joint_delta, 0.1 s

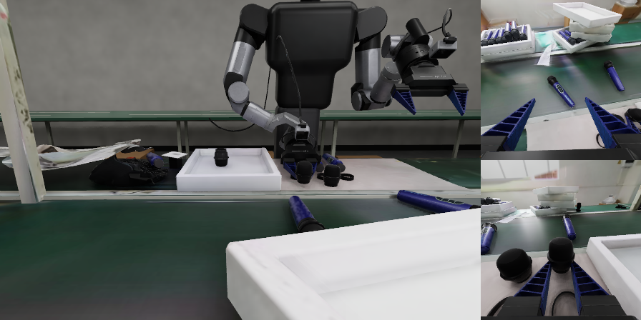R joints -25 -17 84 -78 62 80 27, 372 -68 30, 98 -4 -21, -5 -100 -1, 38. L joints -8 8 8 -137 14 84 91, 438 228 219, 79 -10 -60, -12 -99 1, 103. Camera 1073 -229 262, -97 -3 -26, -3 100 0

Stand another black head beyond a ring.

R501498500505496496501462
